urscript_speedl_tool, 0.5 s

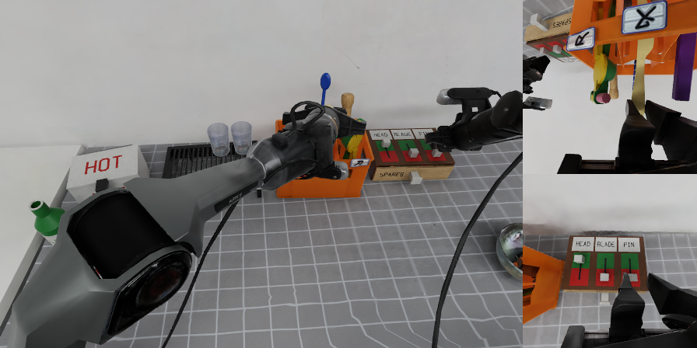R 391 489 513, -1 82 57, 100 0 0, 34. L 114 387 491, 26 43 86, -96 2 28, 21. Camera 589, -3 75 66, 100 3 0

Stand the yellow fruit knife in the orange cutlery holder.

speedl(in_tool([0.000, 0.000, 0.000, 0.00, 0.00, 0.00]), a=5) # right
rq_move(169) # right
speedl(in_tool([0.008, 0.002, 0.011, 0.00, 0.04, -0.02]), a=5) # left
rq_move(255) # left
